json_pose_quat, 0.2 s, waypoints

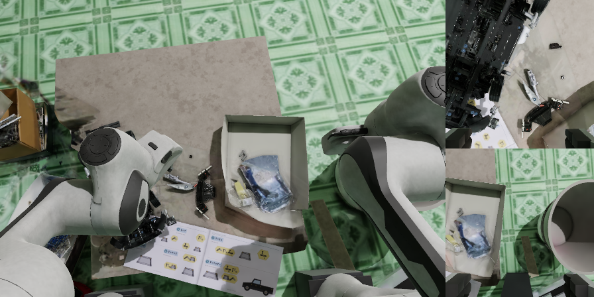R 334 -310 314, 1 -2 -100, 1 -100 2, 78. L 322 147 187, -2 -13 -99, 72 -69 7, 78. Camera 150 -1 989, 29 -2 -96, -8 -100 0
{"right": {"position": [0.334, -0.310, 0.314], "rotation": [0.008, 1.000, 0.006, 0.004], "gripper": 0.078}, "left": {"position": [0.322, 0.147, 0.187], "rotation": [0.055, 0.918, 0.391, -0.036], "gripper": 0.078}}

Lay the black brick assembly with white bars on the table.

{"left": {"position": [0.322, 0.126, 0.170], "rotation": [0.061, 0.892, 0.446, -0.045]}}
